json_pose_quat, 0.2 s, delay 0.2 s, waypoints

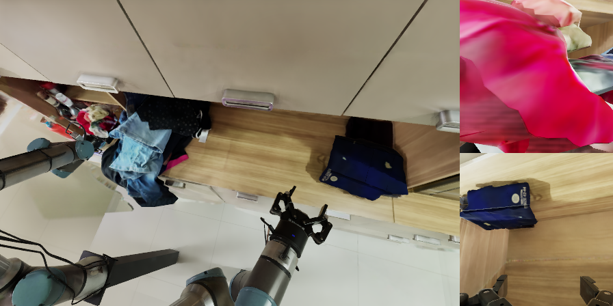R 438 -449 303, 87 -35 -35, 37 93 0, 87. L 657 467 100, 94 -29 -16, -29 -96 1, 60. Camera 306 -318 876, 35 19 -92, 22 -97 -12
{"right": {"position": [0.438, -0.449, 0.303], "rotation": [0.562, 0.156, 0.805, -0.109], "gripper": 0.087}, "left": {"position": [0.657, 0.467, 0.100], "rotation": [0.100, 0.755, -0.110, 0.639], "gripper": 0.060}}

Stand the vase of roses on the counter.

{"right": {"position": [0.438, -0.450, 0.303], "rotation": [0.562, 0.158, 0.804, -0.110]}, "left": {"position": [0.631, 0.477, 0.124], "rotation": [0.102, 0.753, -0.114, 0.641], "gripper": 0.035}}
